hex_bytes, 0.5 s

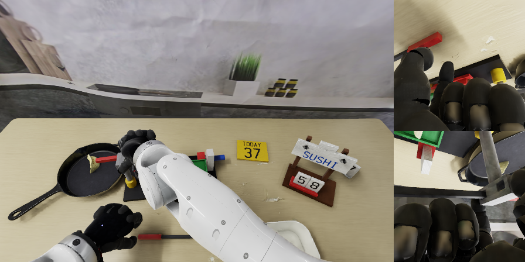R -204 480 351, -57 82 -9, 11 -3 -99, 40, tips -46 -136 188, -29 -186 189, -26 -129 97, -21 -133 86, 2 -125 79. L -161 565 188, 42 91 2, -6 0 100, 18, tips -31 135 199, -12 156 191, -20 121 110, -9 124 99, -1 121 84. Camera 615, -1 72 70, 100 1 0

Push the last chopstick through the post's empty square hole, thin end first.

800800800800800800FFF8008008008008008008008008008008008008008008007F97F086A81F801810C6E800800800800800800800800800800800800800800800
